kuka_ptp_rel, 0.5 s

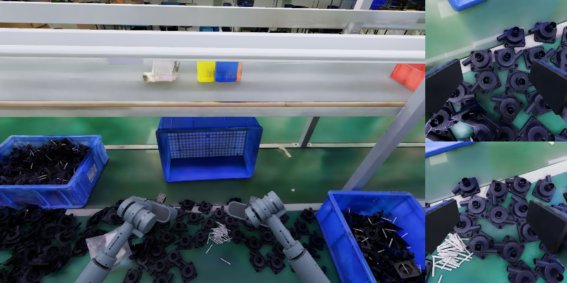R joints 125 -89 -124 -88 -10 91 49, 508 -170 117, 53 -18 -83, -30 -95 1, 87. L joints -94 -100 125 -106 17 80 -13, 518 175 104, 49 -15 -86, -31 -95 -1, 87. Base. Camera 72 1 865, 76 -1 -65, 0 -100 2

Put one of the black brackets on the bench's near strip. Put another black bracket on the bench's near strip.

L: PTP_REL {A1 -18.17, A2 -1.77, A3 -9.95, A4 20.87, A5 -14.47, A6 8.37, A7 9.99}
SET_base({forward 0.3, left 0.0, turn_left 0.03})
